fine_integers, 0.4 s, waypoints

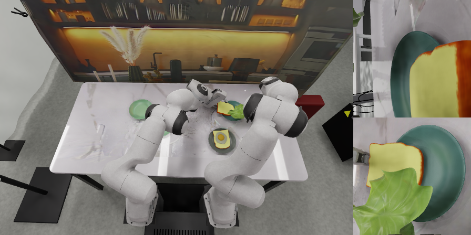R 519 -450 130, 10 60 -79, 4 -80 -60, 8. L 614 -284 69, -23 -83 -51, 12 49 -86, 77. Camera -199 -8 1183, 53 3 -85, 2 -100 -2
51917,-45017,12955,-24887,-110,-1471,777,61388,-28408,6878,-3345,-25907,14819,7694

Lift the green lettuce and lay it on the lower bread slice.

51925,-45004,12952,-24886,-51,-1540,596,61127,-28831,5487,-3656,-27427,12287,7772
